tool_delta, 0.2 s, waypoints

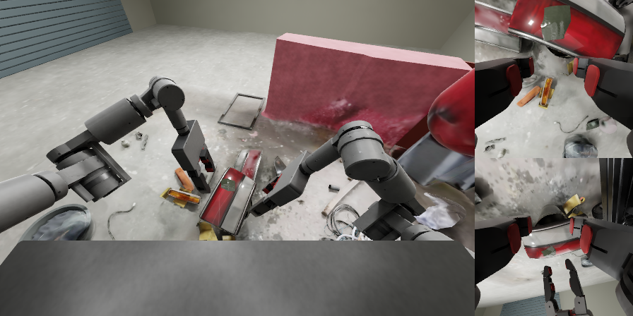R 102 652 306, -34 94 10, -55 -12 -83, 106. L -139 664 421, 17 98 -6, -13 -4 -99, 106. Base. Camera 995, 0 77 64, 100 0 0

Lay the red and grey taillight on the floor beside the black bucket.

R506496508501500494501 L497501508499500510499 B500500500
